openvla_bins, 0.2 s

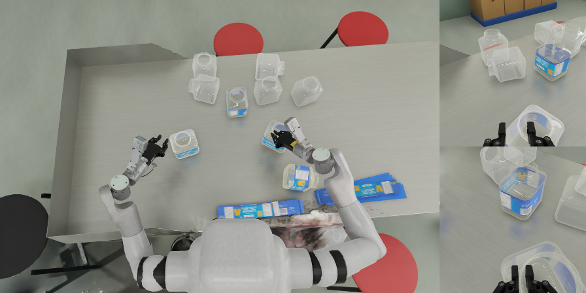R 233 -52 1182, -53 -42 74, 77 -61 20, 9. L -231 -25 1121, 43 -66 61, 89 44 -15, 27. Camera 1279, -1 -32 -95

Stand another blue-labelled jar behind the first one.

88 122 130 128 116 88 0 128 128 128 128 128 128 103
